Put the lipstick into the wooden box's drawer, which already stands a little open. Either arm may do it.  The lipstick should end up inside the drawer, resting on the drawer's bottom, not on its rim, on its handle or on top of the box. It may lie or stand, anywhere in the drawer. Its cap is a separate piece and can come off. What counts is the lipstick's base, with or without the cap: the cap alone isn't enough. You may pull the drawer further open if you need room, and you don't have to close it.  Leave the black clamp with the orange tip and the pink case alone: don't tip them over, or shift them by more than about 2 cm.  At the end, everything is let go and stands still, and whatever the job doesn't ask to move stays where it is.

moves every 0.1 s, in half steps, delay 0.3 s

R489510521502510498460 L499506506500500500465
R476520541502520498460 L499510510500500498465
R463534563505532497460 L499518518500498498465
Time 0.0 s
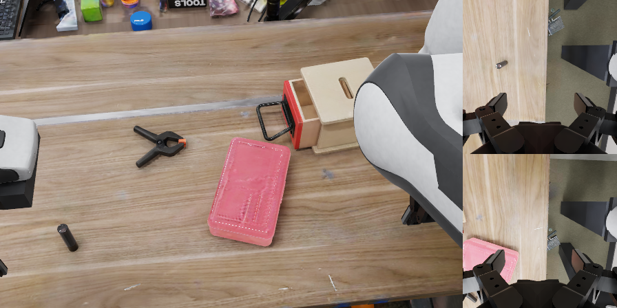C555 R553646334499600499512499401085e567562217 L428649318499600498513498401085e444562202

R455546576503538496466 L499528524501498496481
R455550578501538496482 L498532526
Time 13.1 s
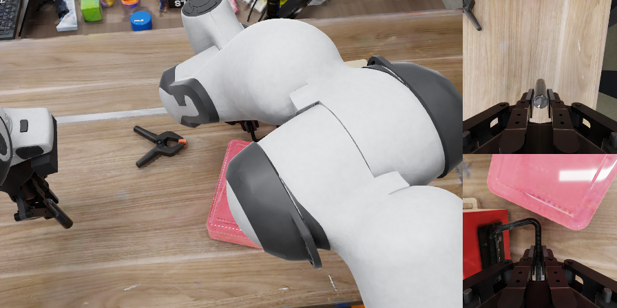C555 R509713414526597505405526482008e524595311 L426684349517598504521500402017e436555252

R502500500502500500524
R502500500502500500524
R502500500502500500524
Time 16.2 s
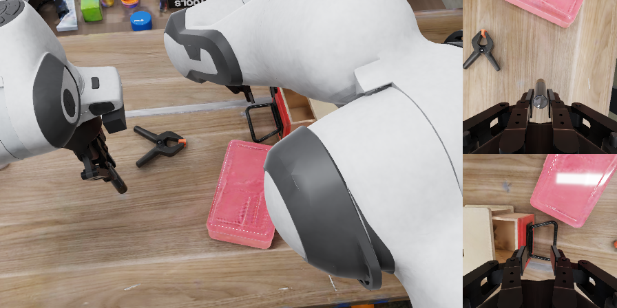C555 R515683409521598505405521478032e532576299 L450678365518598504521500402017e439557260

R561476468497494510500 L556492544
R563472467499494510500 L560494547
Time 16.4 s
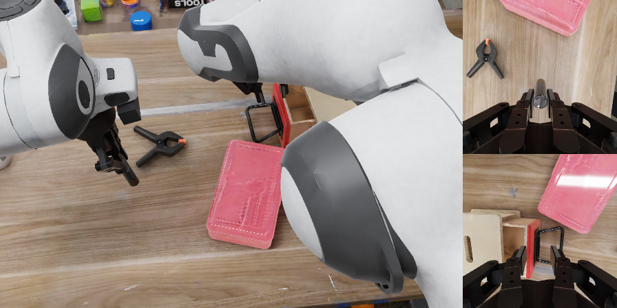C555 R519681407519598504405520477032e535573297 L455677368518598504521500402017e440558262

R565472467499492510500 L561494551
R574470464498492512500 L569492556
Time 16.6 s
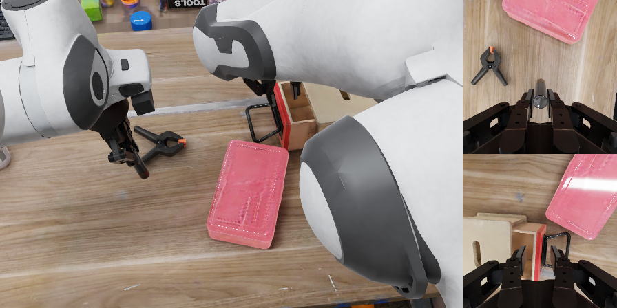C555 R525679405518598504405518476032e538571295 L459676371518598504521500402017e441559264

R561474470499492510500 L556494546
R563472469499492510500 L562496549
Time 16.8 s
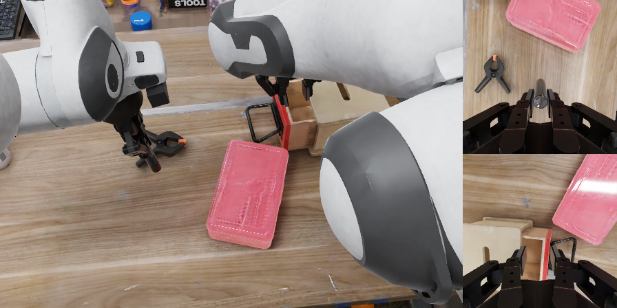C555 R529678403516599503405517475032e541568293 L464676374518598504521500402017e442560266

R565470467499492510500 L563496551
R574470464498492512500 L572496559
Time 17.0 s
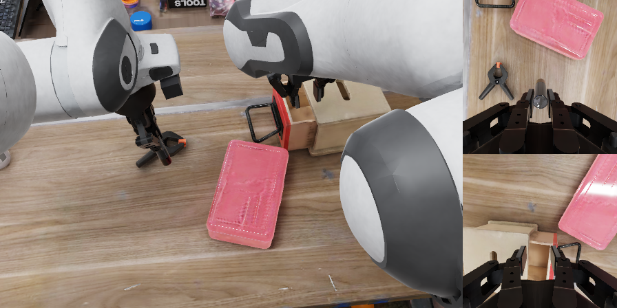C555 R534676401515599503405515473032e544566291 L469675377518598504521500402017e443561269

R559474472499494510500 L558496549
R563472471501494510500 L563498551
